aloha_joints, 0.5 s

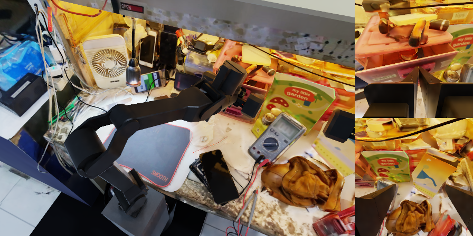R joints 1 68 74 -45 0 -1, 348 -225 280, 77 1 -63, 2 -100 1, 86. L joints -25 82 57 -5 -14 -7, 411 86 197, 86 -13 -49, -16 -99 -1, 0. Camera -95 4 720, 50 30 -81, 49 -87 -2
[-0.435, 1.428, 0.991, -0.085, -0.246, -0.129, 0.00, 0.018, 1.195, 1.296, -0.784, 0.001, -0.012, 1.00]

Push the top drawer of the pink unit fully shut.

[-0.409, 1.509, 1.060, -0.072, -0.247, -0.128, 0.00, 0.018, 1.195, 1.296, -0.784, 0.001, -0.012, 1.00]
